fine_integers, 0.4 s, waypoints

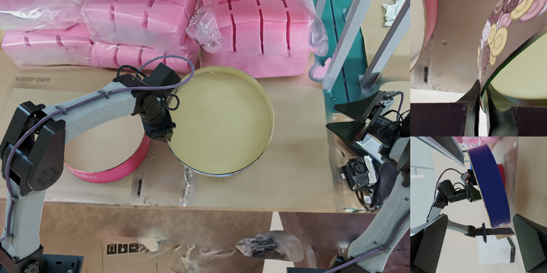R 422 -384 172, 58 82 -5, -2 -4 -100, 87. L 366 74 124, 24 -7 -97, 31 -94 15, 6. Camera -86 -83 987, 47 5 -88, 5 -100 -3
42165,-38396,17197,-15638,4869,-4821,8700,36649,7405,12413,29683,4929,3427,579

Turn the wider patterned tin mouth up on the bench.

42015,-38268,17082,-15666,5091,-4728,8700,33807,7766,11308,30091,6729,-65,0
